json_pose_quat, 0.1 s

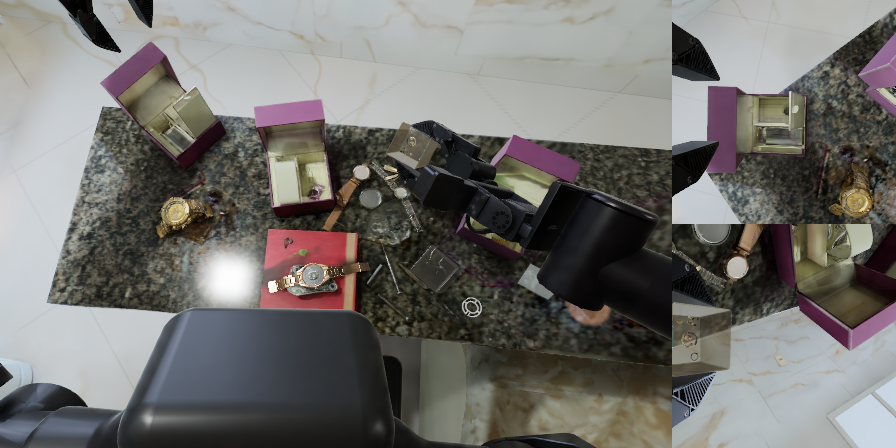R 464 -141 100, 68 52 -52, 72 -34 60, 59. L 546 304 234, 0 1 -100, -80 60 1, 55. Camera 113 -52 761, 29 4 -96, 9 -100 -1
{"right": {"position": [0.464, -0.141, 0.100], "rotation": [0.033, 0.657, 0.576, 0.486], "gripper": 0.059}, "left": {"position": [0.546, 0.304, 0.234], "rotation": [0.000, -0.449, 0.893, 0.004], "gripper": 0.055}}

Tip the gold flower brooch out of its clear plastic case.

{"right": {"position": [0.454, -0.141, 0.097], "rotation": [0.000, 0.667, 0.566, 0.485], "gripper": 0.053}, "left": {"position": [0.545, 0.304, 0.234], "rotation": [0.000, -0.449, 0.893, 0.005], "gripper": 0.056}}
